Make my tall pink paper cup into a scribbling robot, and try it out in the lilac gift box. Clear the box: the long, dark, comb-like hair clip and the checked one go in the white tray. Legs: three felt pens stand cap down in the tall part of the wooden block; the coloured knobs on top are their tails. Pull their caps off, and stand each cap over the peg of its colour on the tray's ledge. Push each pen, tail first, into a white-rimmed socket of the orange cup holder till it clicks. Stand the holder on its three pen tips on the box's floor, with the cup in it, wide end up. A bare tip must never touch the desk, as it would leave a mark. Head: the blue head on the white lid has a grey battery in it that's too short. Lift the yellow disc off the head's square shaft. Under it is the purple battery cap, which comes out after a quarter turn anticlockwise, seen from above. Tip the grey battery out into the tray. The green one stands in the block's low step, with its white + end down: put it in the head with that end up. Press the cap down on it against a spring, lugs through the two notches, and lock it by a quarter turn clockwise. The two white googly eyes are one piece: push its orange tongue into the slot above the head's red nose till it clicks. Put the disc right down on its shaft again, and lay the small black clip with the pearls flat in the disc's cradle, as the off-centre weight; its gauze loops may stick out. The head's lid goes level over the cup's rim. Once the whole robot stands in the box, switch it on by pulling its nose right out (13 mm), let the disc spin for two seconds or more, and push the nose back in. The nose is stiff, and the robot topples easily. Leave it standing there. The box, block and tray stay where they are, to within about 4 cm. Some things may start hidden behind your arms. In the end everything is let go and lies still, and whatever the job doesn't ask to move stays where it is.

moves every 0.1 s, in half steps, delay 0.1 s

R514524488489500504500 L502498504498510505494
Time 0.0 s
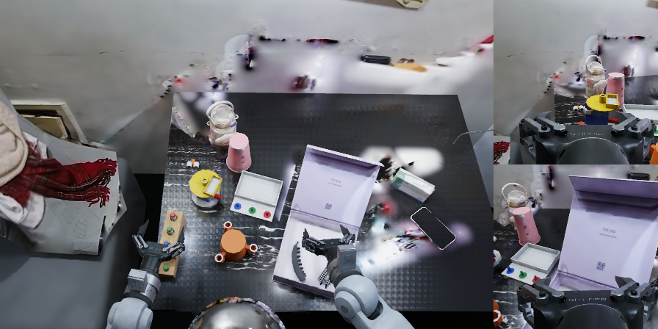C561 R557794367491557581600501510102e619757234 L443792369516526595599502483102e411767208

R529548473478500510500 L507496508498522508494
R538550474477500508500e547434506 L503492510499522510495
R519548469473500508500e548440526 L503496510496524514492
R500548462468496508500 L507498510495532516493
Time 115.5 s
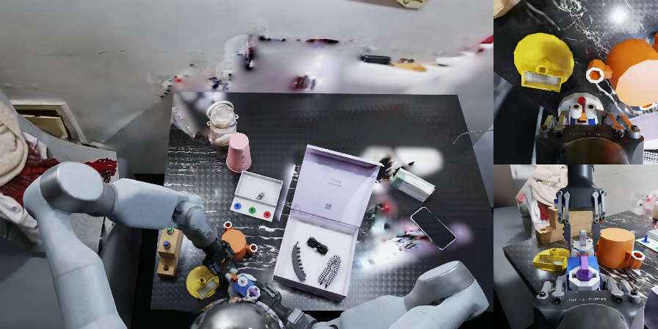C561 R499828330430539560564499576048e618739305 L491825336538587470563499578042e410686339

hold
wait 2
L499496498501500502490
L500494496502502504490
L508494489
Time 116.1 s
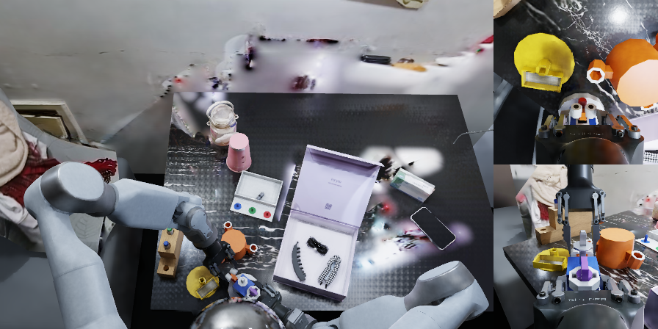C561 R499828330430539560564499576048e618739305 L491825336537588470563499577042e410686339

L513498486
L510498490
L510498490
L516498487
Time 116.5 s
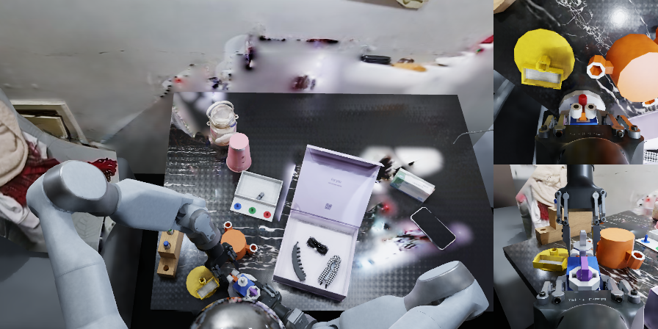C561 R499828330430539560564499576048e618739305 L492825335536589471564499577042e412685340

L519500485
L514500488
L510500490
L504498495
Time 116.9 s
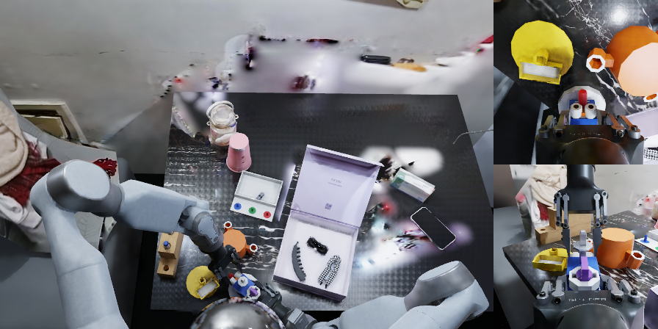C561 R499828330430539560565499576048e618739305 L494826333536589471564499577042e413686340

L503498496
L499498498
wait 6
L501500497500500500515
L501500497500500500515
L502500499500500500512
hold
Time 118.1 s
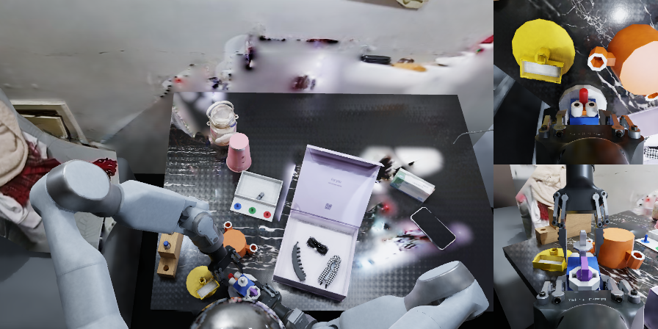C561 R499828330430539560564499576048e618739305 L494825332536588470564499577053e412686340

hold
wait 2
L485466515
L470430525
L450444525507504505495
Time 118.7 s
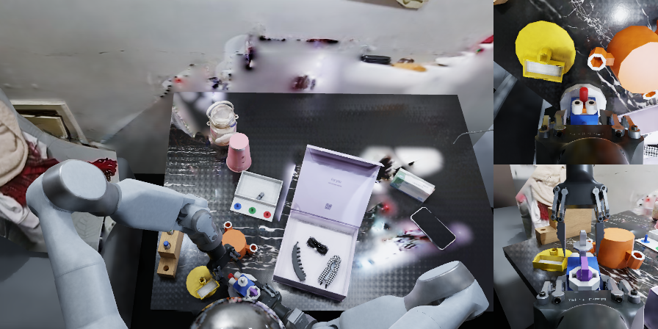C561 R499828330430539560564499576048e618739305 L492821334536588470564500577055e411683339

L435480510511510512495
L428510494513514516487
L437520493514514513489
L449522489510512510493
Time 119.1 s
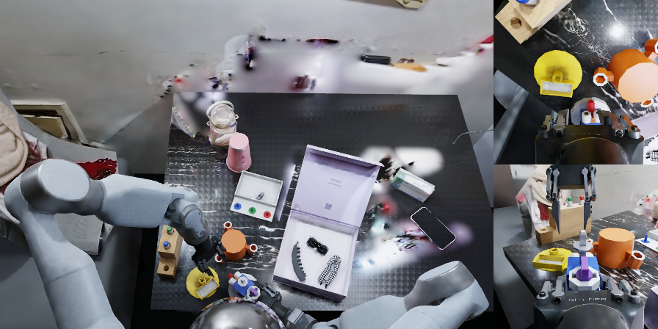C561 R499828330430539560564499576048e618739305 L480818337527593476570498572046e407675335

L469514494506508506500
L476510497506506506500
L474512498507506508500
L475512496504506507500
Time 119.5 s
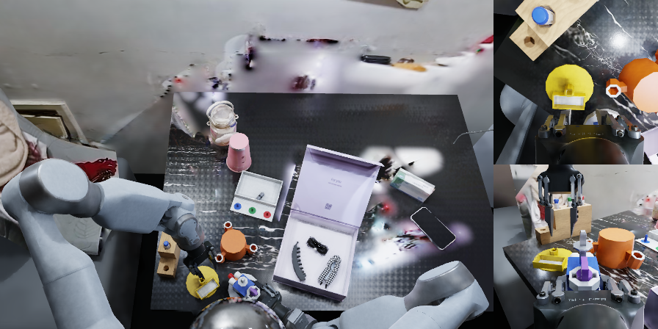C561 R499828330430539560564499576048e618739305 L473821336521596479574498567042e407674334

L477510496503506505500
L481508499505506504500
L486506499505504504500
L486504499504504503500
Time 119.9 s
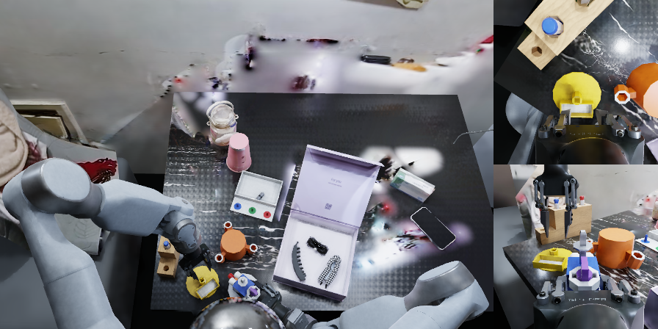C561 R499828330430539560564499576048e618739305 L469823336517597481576499564042e408673334

L486506499502504504500
L485506497502504504500e518488504
L490504499e523486504
L495500498
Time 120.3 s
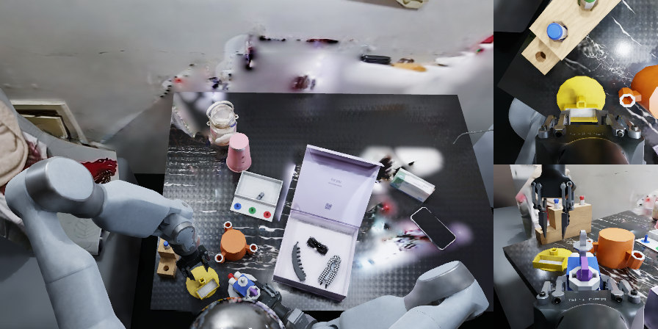C561 R499828330430539560564499576048e618739305 L466824336514597482578500562042e410672335

hold
hold
hold
L501518497
L503534496
